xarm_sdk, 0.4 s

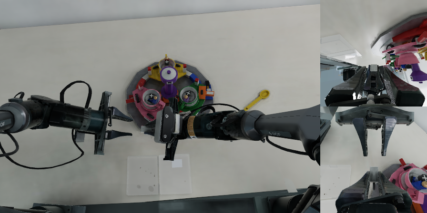R 225 43 89, 20 82 -54, 98 -13 17, 16. L 232 106 99, 2 -78 -62, 98 -11 18, 37. Camera 2 0 695, 43 2 -90, -4 -100 -4
right.set_servo_cartesian([225.0, 42.8, 89.2, 162.2, -55.3, 97.3])
right.set_gripper_position(139)
left.set_servo_cartesian([231.8, 105.8, 98.7, 164.0, 49.6, 71.1])
left.set_gripper_position(313)

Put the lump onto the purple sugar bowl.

right.set_servo_cartesian([225.1, 42.8, 89.3, 162.2, -55.2, 97.3])
right.set_gripper_position(0)
left.set_servo_cartesian([228.0, 101.0, 102.0, 163.7, 50.7, 69.9])
left.set_gripper_position(316)
